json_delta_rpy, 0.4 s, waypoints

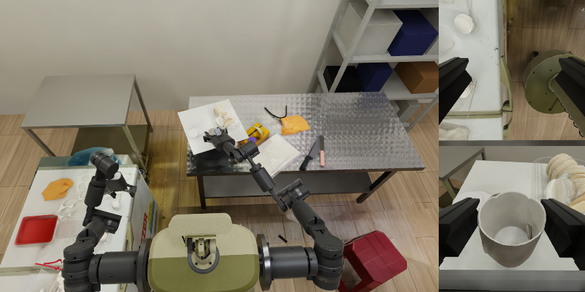R 722 -31 302, 80 33 -50, 38 -93 0, 59. L 398 418 210, -3 -3 -100, 2 -100 3, 78. Camera -172 -39 1461, 57 -2 -82, -3 -100 0

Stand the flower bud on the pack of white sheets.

{"right": {"position": {"x": -12.5, "y": -149.1, "z": -2.8}, "rotation": {"roll": -0.3, "pitch": -0.5, "yaw": -7.2}, "grip": 0.74}}
